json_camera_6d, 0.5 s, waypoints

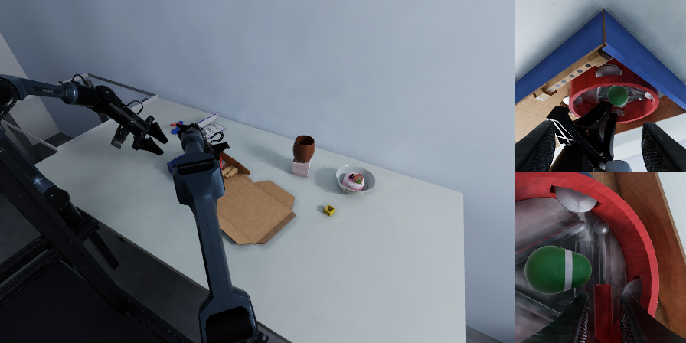R -163 -31 962, 14 33 93, 87 -49 4, 20. L -329 -88 886, 58 58 57, -2 -69 72, 57. Camera 657, 0 -74 -67
{"right": {"position": [-0.163, -0.031, 0.962], "rotation": [-0.468, -0.807, 0.360, 0.872, -0.487, 0.042], "gripper": 0.020}, "left": {"position": [-0.329, -0.088, 0.886], "rotation": [-0.812, 0.431, 0.394, -0.016, -0.691, 0.723], "gripper": 0.057}}

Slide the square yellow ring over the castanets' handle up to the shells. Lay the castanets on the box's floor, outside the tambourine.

{"right": {"position": [-0.144, -0.066, 0.927], "rotation": [-0.424, -0.823, 0.378, 0.894, -0.448, 0.026], "gripper": 0.020}, "left": {"position": [-0.330, -0.121, 0.926], "rotation": [-0.815, 0.045, 0.578, 0.323, -0.792, 0.518], "gripper": 0.061}}
